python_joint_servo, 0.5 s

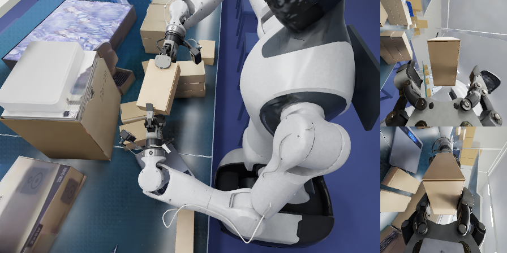R joints 49 -30 -49 -108 -92 0 -42, 406 -94 368, 13 92 -38, 6 37 93, 62. L joints 66 -71 -72 -84 -46 -2 -68, 424 46 313, 14 -92 36, 5 37 93, 114. Camera 239 511 899, 7 -57 -82, -99 -11 0
right.servo_j([0.861, -0.516, -0.862, -1.892, -1.601, -0.006, -0.725])
right.gripper.move(0.062)
left.servo_j([1.157, -1.234, -1.262, -1.466, -0.799, -0.033, -1.186])
left.gripper.move(0.114)

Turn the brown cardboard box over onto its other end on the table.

right.servo_j([0.861, -0.516, -0.862, -1.892, -1.601, -0.007, -0.727])
right.gripper.move(0.022)
left.servo_j([1.148, -1.250, -1.248, -1.477, -0.789, -0.023, -1.168])
left.gripper.move(0.029)
